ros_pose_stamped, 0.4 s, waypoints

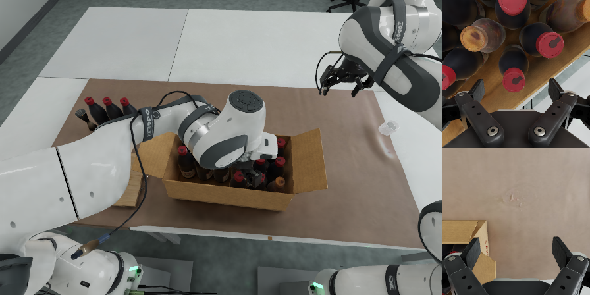R 550 -347 332, 0 -1 -100, -4 -100 1, 88. L 294 -35 210, -1 -2 -100, -73 -69 2, 88. Camera -7 -3 871, 52 5 -85, 7 -100 -1
right_pose: {position: {x: 0.5504, y: -0.3470, z: 0.3318}, orientation: {x: 1.000, y: -0.022, z: 0.002, w: 0.007}}
right_gripper: {position: 0.0876}
left_pose: {position: {x: 0.2943, y: -0.0346, z: 0.2099}, orientation: {x: 0.918, y: -0.396, z: -0.002, w: 0.011}}
left_gripper: {position: 0.0875}

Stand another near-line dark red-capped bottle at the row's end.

left_pose: {position: {x: 0.2943, y: -0.0299, z: 0.1970}, orientation: {x: 0.921, y: -0.388, z: -0.004, w: -0.002}}
left_gripper: {position: 0.0876}
